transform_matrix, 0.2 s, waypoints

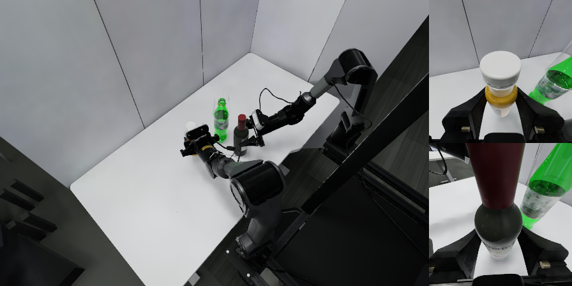R 289 18 114, 52 72 -46, 81 -58 0, 61. L 396 176 172, 85 -28 -44, -31 -95 1, 52. Camera -14 484 894, 38 -40 -83, -72 -69 0
right matrix: 0.269 0.814 0.516 0.289 0.375 -0.581 0.722 0.018 0.887 -0.001 -0.461 0.114; gripper: 0.061
left matrix: 0.417 -0.310 0.854 0.396 -0.128 -0.951 -0.282 0.176 0.900 0.009 -0.436 0.172; gripper: 0.052

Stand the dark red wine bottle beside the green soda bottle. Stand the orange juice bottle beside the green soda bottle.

right matrix: 0.193 0.802 0.565 0.316 0.279 -0.597 0.752 -0.030 0.941 0.012 -0.339 0.152; gripper: 0.050
left matrix: 0.392 -0.397 0.830 0.396 -0.177 -0.918 -0.355 0.135 0.903 -0.008 -0.430 0.160; gripper: 0.042
